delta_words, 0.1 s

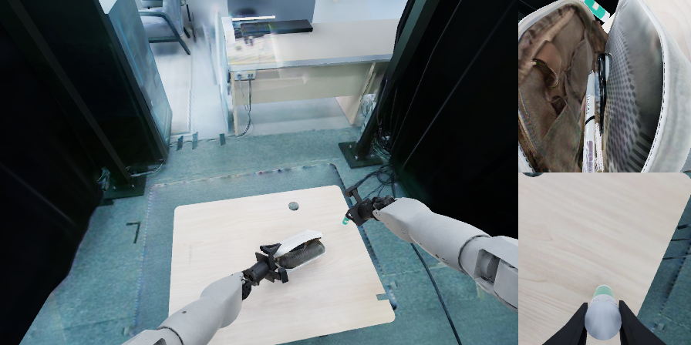R 375 918 515, -25 88 39, 83 -1 56, 24. L 86 953 359, 71 30 63, 22 76 -61, 77. Base. Camera 1036, 0 78 62, 100 -1 0

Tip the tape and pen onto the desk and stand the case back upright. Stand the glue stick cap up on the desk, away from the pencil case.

R left 6 down 23 near 3 tipaway 0 close 11 L right 8 up 4 away 17 tipaway 6 cw 3 tipleft 4 close 11 B500500500
